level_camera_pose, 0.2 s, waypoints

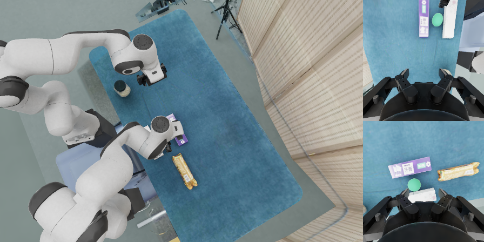R -76 1178 205, 0 100 0, 28 0 -96, 85. L -137 1057 484, 0 100 0, -88 0 -48, 85. Camera 1318, 0 97 25, 100 0 0
R481794301500600500528500404085 L466764371500600500412500452085

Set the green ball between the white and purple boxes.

R481794301500600500528499404085 L466764371500600500413500451085
